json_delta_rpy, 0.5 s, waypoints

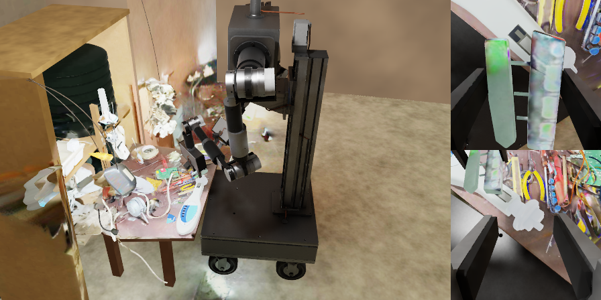R 250 -85 188, 52 40 -75, 58 -82 -3, 32. L 311 21 131, -11 -17 -98, 65 -76 6, 41. Base. Camera 26 1542 1319, 8 -82 -56, -100 -10 0

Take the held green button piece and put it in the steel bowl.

{"right": {"position": {"x": -6.3, "y": 51.7, "z": -9.5}, "rotation": {"roll": 0.9, "pitch": -4.6, "yaw": 5.1}}, "left": {"position": {"x": 0.1, "y": 0.3, "z": -0.1}, "rotation": {"roll": 0.0, "pitch": 0.0, "yaw": 0.1}, "grip": 0.44}, "base": {"forward": -0.1, "left": 0.0, "turn_left": 0.0}}
